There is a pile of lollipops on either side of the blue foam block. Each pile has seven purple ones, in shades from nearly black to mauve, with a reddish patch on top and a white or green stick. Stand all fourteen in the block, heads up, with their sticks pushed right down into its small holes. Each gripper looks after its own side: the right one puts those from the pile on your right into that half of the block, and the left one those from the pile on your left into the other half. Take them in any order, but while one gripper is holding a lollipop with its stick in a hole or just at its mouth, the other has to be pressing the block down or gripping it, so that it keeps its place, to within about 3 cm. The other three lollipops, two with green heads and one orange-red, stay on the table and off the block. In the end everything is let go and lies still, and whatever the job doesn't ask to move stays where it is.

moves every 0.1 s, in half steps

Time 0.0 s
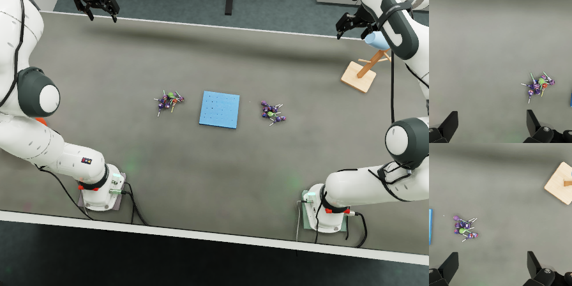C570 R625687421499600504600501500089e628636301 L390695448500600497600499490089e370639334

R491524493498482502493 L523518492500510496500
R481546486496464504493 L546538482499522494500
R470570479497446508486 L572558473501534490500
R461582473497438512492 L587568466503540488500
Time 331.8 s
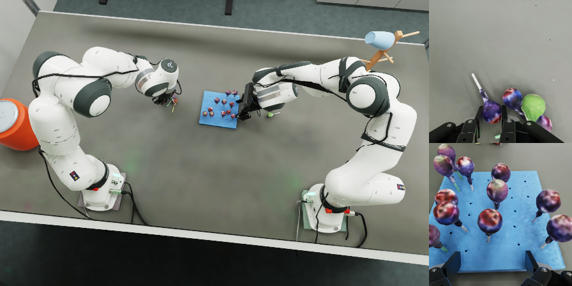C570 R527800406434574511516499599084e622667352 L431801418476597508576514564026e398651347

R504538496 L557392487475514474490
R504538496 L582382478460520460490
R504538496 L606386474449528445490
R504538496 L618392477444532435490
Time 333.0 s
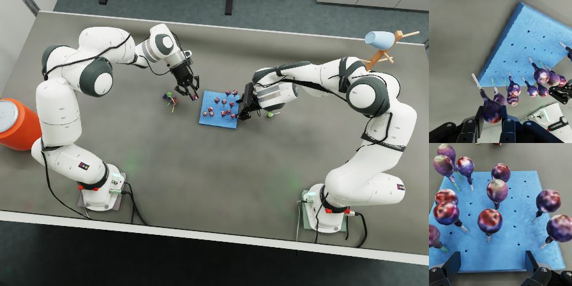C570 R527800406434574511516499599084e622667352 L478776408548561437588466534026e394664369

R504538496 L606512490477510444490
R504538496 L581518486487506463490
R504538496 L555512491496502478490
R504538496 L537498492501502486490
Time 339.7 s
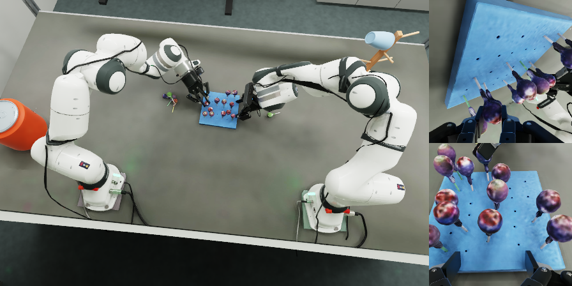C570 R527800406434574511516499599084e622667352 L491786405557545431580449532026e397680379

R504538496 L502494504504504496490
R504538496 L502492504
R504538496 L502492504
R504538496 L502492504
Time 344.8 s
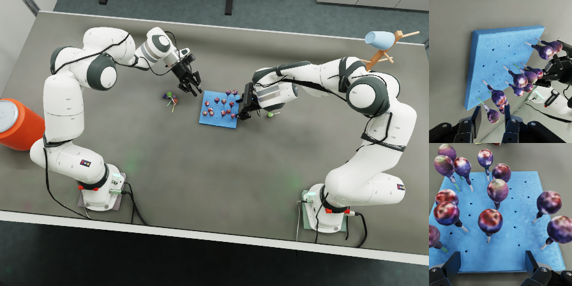C570 R527800406434574512516499599084e622668352 L478781419560553440572432513034e390672377

R505538493 L371478498592528469500
R505538493 L369482492594530473500
R505538493 L371486492594532475500
R505538493 L373490494594532477500
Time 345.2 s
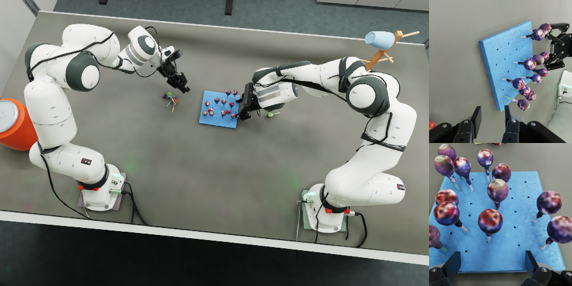C570 R527800406434574512516499599084e622668352 L463780421562566457558425469034e383658366

R505538493 L375496496594532479500
R505538493 L377502497595532481500
R505538493 L379508495593534485500
R505538493 L379512495591536489500
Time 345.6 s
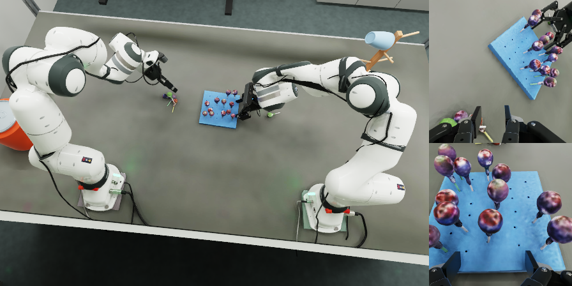C570 R527800406434574512516499599084e622668352 L447782424564573478541443429034e378650357

R505538493 L383512497590536496500
R505538493 L387512498586534498500
R505538493 L395514498583532502500
R505538493 L401516497579530505500
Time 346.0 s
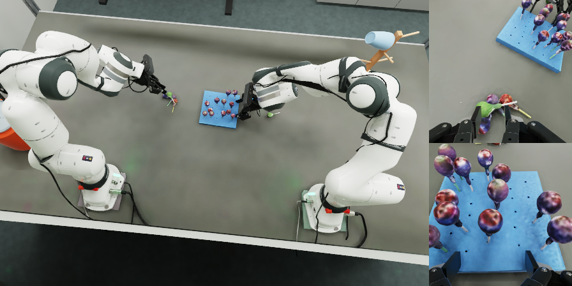C570 R527800406434574512516499599084e622668352 L434786426566575498524477406034e375646352

R505538493 L431524494559522507500
R505538493 L457532492541516508500
R505538493 L475522490525508508500
R505538493 L483514494515504507500
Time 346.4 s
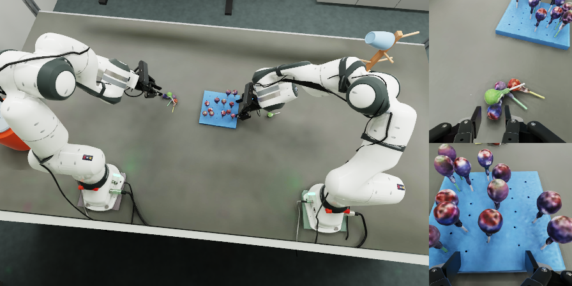C570 R527800406434574512516499599084e622668352 L429790426565575508516496401034e374646351

R505538493 L483510494509502505500
R505538493 L482506496507500505500
R505538493 L480506496507498505500
R505538493 L480506496507498505500
R505538493 L480506496507498505500
R505538493 L480506496507498505500
R505538493 L480506496507498505500
R505538493 L480506496507498505500
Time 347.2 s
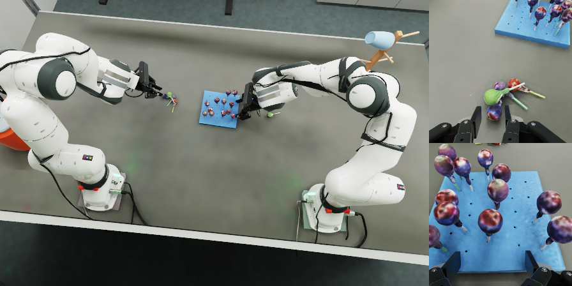C570 R527800406434574512516499599084e622668352 L430790426565575508515497401034e375646352

R505538493 L480506496507498505500
R505538493 L480506496507498505500
R505538493 L482506496507500505500
R505538493 L481506494507500505500
R505538493 L481506494505498506500
R505538493 L479506494505498506500
R505538493 L479506494505498506500
R505538493 L479506494505498506500
R505538493 L479506494505498506500
R505538493 L479506494505498506500
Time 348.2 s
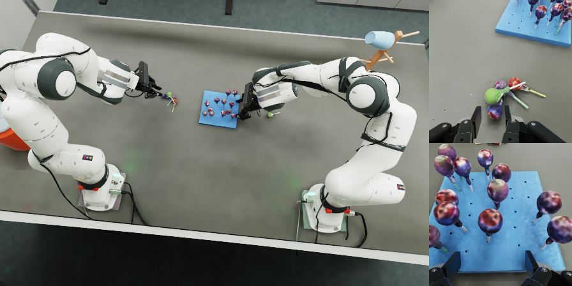C570 R527800406434574512516499599084e622668352 L429790426565576509516498401034e375646352

R505538493 L483504494504498504500
R505538493 L489500493
R505538493 L494496497
R505538493 L496494498
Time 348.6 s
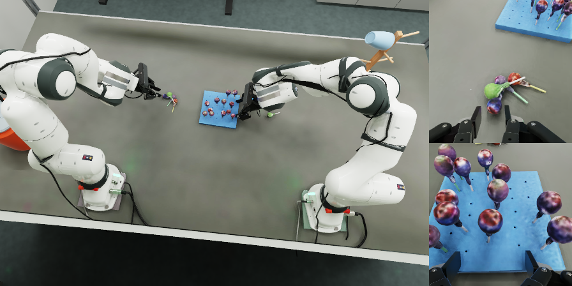C570 R527800406434574512516499599084e622668352 L428792426564576510516499401034e375646352

R505538493 L496494500
R505538493 L496494500
R505538493 L504506500502498502500
R505538493 L514520501502496502500
R505538493 L520532502
R505538493 L524542502500496500500
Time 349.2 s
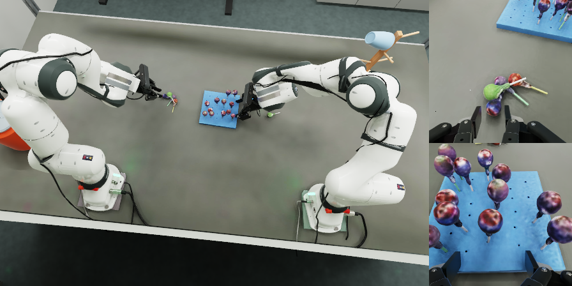C570 R527800406434574512516499599084e622668352 L429793425563577511518500402034e375647353

R505538493 L521536506
R505538493 L519532512
R505538493 L520528518
R505538493 L520522518
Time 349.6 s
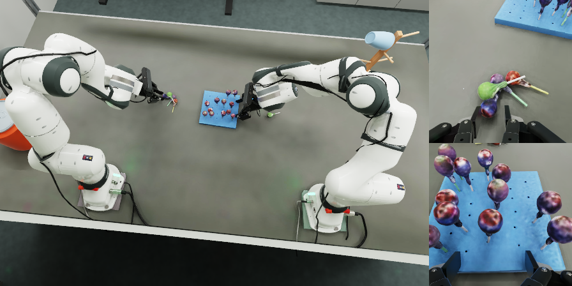C570 R527800406434574512516499599084e622668352 L431798424564576511519499402034e376649357

R505538493 L520522518
R505538493 L518520516
R505538493 L516518517
R505538493 L516518517
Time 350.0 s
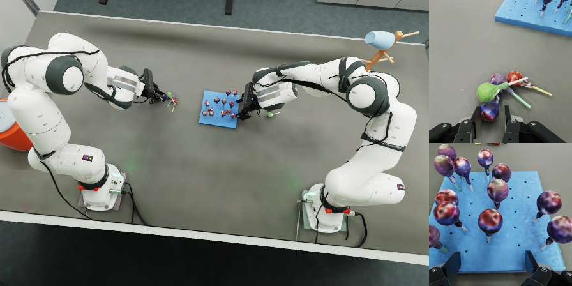C570 R527800406434574512516499599084e622668352 L432801425564576511519499402034e377651359

R505538493 L516518517
R505538493 L516514517
R505538493 L511510515
R505538493 L509506515
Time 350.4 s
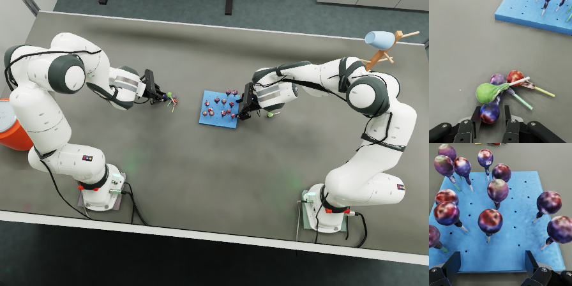C570 R527800406434574512516499599084e622668352 L433802425564576511519499402034e377652361

R505538493 L507502515
R505538493 L507502513
R505538493 L507502513
R505538493 L507502513
R505538493 L507502513
R505538493 L507502513
R505538493 L507502511
R505538493 L505502508
